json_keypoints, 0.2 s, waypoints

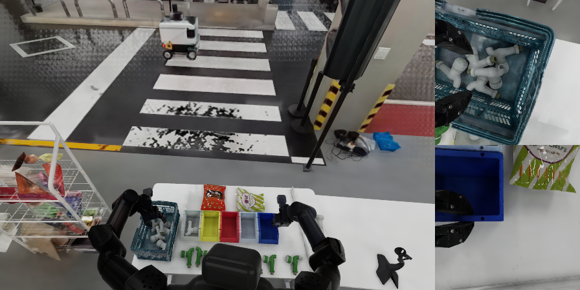R 496 -325 67, 18 0 -98, -2 -100 0, 10. L 452 402 143, 3 -12 -99, 24 -96 12, 69. Camera -100 46 1386, 70 1 -72, 3 -100 1
{"right": {"points": [475.2, -324.2, 185.0, 496.7, -309.4, 66.9, 496.1, -339.6, 66.9]}, "left": {"points": [448.5, 416.5, 261.8, 462.3, 359.3, 148.1, 441.3, 445.1, 137.2]}}

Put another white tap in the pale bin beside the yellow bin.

{"right": {"points": [475.5, -324.2, 185.3, 496.8, -314.5, 67.2, 496.4, -334.5, 67.2]}, "left": {"points": [438.6, 414.9, 230.5, 454.4, 367.7, 116.1, 438.7, 433.4, 107.1]}}
